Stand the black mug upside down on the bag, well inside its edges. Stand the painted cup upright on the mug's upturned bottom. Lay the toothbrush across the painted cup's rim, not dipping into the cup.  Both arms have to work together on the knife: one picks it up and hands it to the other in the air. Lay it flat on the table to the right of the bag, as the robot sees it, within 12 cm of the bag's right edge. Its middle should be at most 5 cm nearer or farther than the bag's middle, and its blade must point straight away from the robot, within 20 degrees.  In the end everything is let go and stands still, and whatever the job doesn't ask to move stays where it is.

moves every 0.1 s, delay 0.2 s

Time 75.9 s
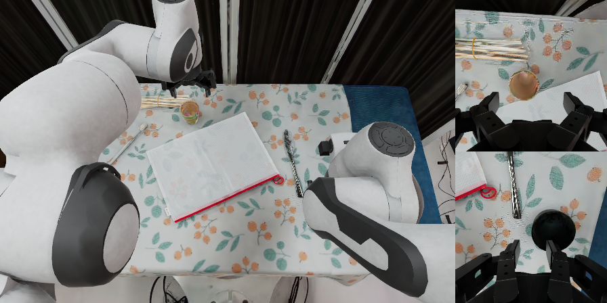C568 R564688294499600499600501505035e570550206 L472687364500600498600500505085e449577258

R499503504 L496512492
R500500503 L495509494
R500499503 L495507495
R500498503 L495506495
R500499502 L495506495
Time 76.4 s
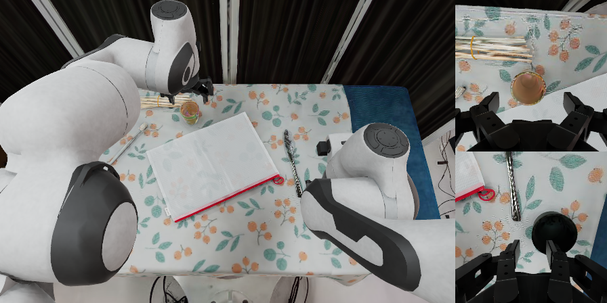C568 R563690294500600499600500505035e570550208 L472691363500600499600500504085e449577258

R500499502 L495506495
R500499502 L495506495
R500499502 L495506495
R500499502 L495505495
R500499502 L496503496
L498500497
L500498498
L502497499
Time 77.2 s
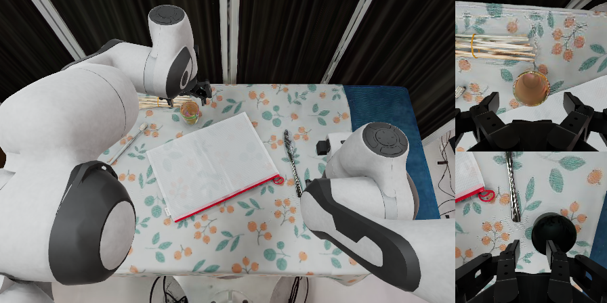C568 R563689295500600500600500505035e570550208 L470693362500600499600500505085e448577258

L503496499
L503496499
L502496499
L502496499
L501496499
L501496499
L500497499
L500497499
